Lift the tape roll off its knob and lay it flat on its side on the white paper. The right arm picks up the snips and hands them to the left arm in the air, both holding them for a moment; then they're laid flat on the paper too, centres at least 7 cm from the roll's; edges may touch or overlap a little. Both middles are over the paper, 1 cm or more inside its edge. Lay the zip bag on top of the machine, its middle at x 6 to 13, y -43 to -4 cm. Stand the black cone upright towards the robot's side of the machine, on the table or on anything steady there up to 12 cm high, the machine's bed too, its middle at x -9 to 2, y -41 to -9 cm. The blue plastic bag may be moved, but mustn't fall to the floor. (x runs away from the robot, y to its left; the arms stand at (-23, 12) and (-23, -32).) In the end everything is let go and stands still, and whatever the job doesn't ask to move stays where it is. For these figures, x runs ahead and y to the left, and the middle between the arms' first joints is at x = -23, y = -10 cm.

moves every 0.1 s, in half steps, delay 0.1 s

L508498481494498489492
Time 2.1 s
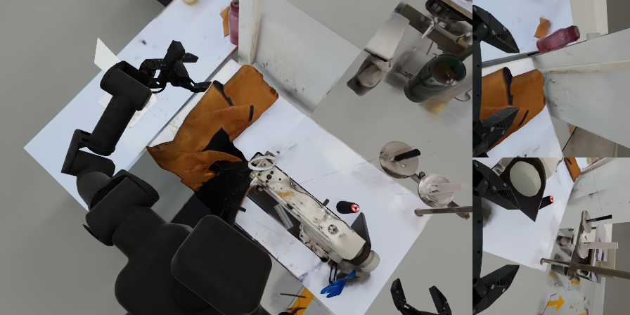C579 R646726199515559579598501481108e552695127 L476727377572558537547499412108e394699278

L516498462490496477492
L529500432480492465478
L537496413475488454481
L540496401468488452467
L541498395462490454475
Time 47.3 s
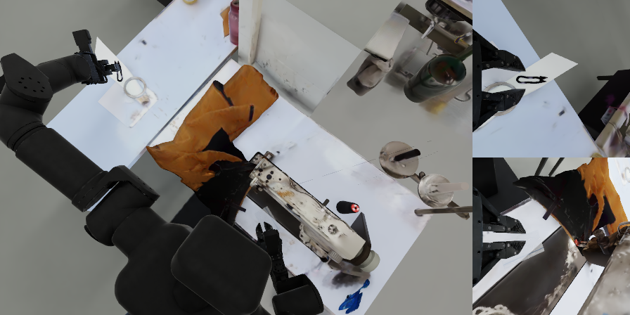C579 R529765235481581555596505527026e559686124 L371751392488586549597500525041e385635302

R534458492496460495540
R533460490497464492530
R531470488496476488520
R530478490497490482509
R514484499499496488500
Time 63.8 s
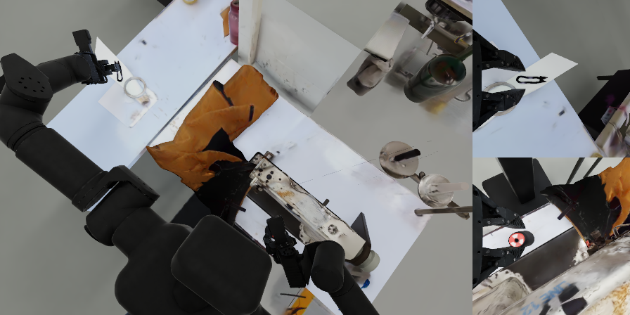C579 R537750229491597525594500534038e590678158 L371751392488586549597500525041e385635302

hold
hold
R498498501500500500522
R498498501500500500522
R500500503500500500519
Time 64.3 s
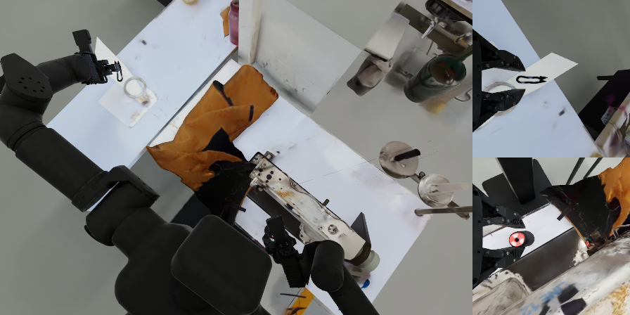C579 R537749229491597525594500535052e590678158 L371751392488586549597500525041e385635302

R500500500500500500507
hold
hold
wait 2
R504478495
R506454488
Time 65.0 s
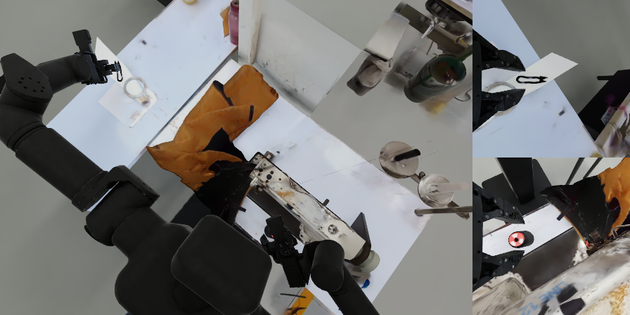C579 R537748228490597524594501535059e591676158 L371751392488586549597500525041e385635302

R511428491
R512414493
R511428501
R511446507
R505472506
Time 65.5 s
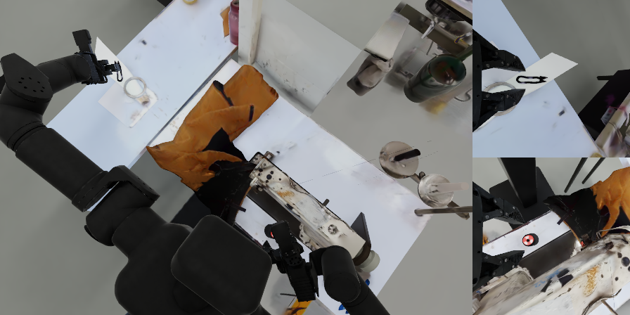C579 R538731226490597524594501535059e594668158 L371751392488586549597500525041e385635302

R504492505
hold
hold
hold
hold
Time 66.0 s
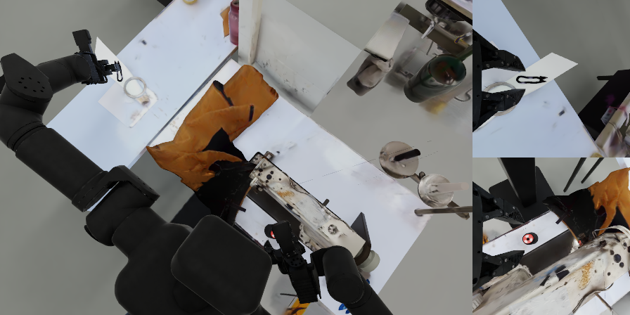C579 R538730226491597525594500535059e595667158 L371751392488586549597500525041e385635302

hold
hold
hold
hold
hold
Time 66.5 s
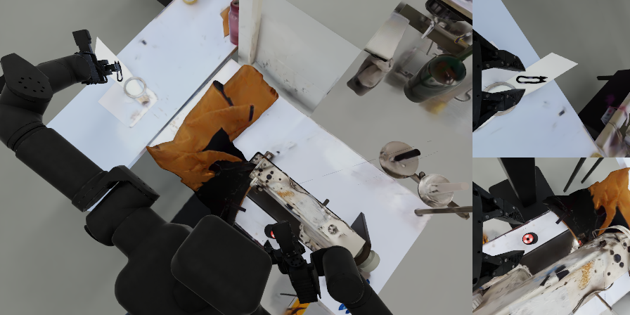C579 R538730226491597525594500535059e595667158 L371751392488586549597500525041e385635302

hold
hold
hold
hold
hold
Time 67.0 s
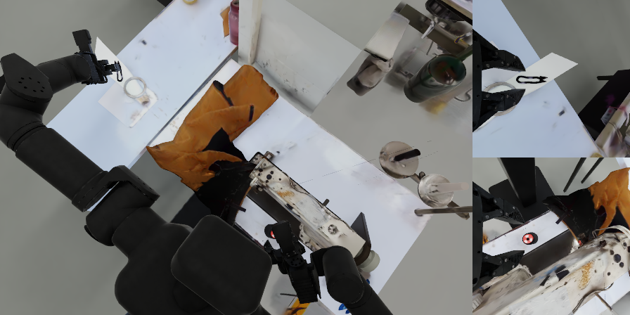C579 R538730226491597525594500535059e595667158 L371751392488586549597500525041e385635302

done
